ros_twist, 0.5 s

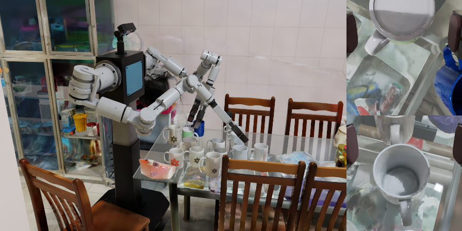R 750 28 174, 61 26 -75, 41 -91 2, 101. L 394 221 135, -31 -21 -93, -56 83 0, 102. Camera 947 -1677 912, -32 88 -34, 94 34 0

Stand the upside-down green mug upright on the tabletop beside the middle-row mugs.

right_twist: {linear: {x: -0.001, y: 0.000, z: 0.000}, angular: {x: 0.00, y: 0.00, z: 0.00}}
right_gripper: {position: 0.101}
left_twist: {linear: {x: -0.018, y: -0.012, z: -0.053}, angular: {x: 0.02, y: -0.04, z: -0.02}}
left_gripper: {position: 0.102}
